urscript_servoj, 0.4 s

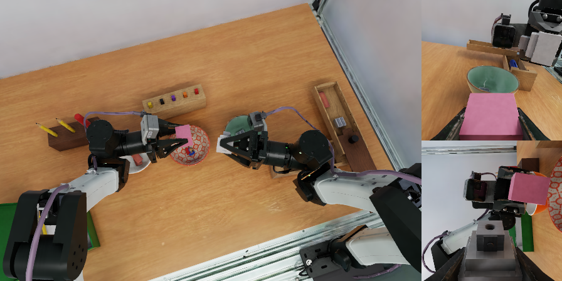R joints 16 96 23 72 -49 91, 315 -87 162, 44 90 -1, -3 1 -100, 36. L joints -19 131 67 64 77 -9, 387 -1 119, -11 -99 -1, -98 10 18, 35. Camera 153 -3 759, 29 -9 -95, -29 -96 0
servoj([0.2721, 1.6742, 0.3930, 1.2651, -0.8487, 1.5814]) # right
rq_move(156) # right
servoj([-0.3250, 2.2949, 1.1678, 1.1122, 1.3474, -0.1589]) # left
rq_move(158) # left

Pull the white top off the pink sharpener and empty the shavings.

rq_move(186) # right
servoj([-0.3231, 2.3006, 1.1656, 1.1031, 1.3413, -0.1346]) # left
rq_move(186) # left
